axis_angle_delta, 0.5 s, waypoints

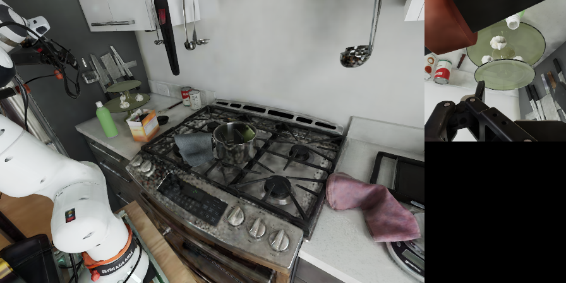R 168 648 400, 51 34 -79, -56 83 0, 80. Camera 53 -485 583, 49 67 -56, 76 -64 -10

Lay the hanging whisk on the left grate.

position: 3.7 -9.4 13.5; rotation: 0.32 -0.73 -0.60 30.3; gripper: 8.0
